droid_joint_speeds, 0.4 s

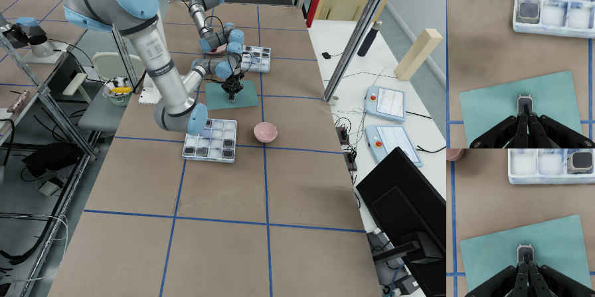R joints 27 -48 86 -86 107 161, 412 -63 34, 0 0 -100, -100 2 0, 0. L joints -27 -136 -82 -95 -108 -160, 418 44 36, 0 0 -100, 100 -2 0, 1. Camera 408 -1126 995, -2 57 -82, 100 6 2

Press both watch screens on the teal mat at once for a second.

[0.00, 0.00, -0.01, 0.01, 0.00, 0.00, 1.00, 0.00, 0.00, 0.01, -0.01, 0.00, 0.00, 1.00]
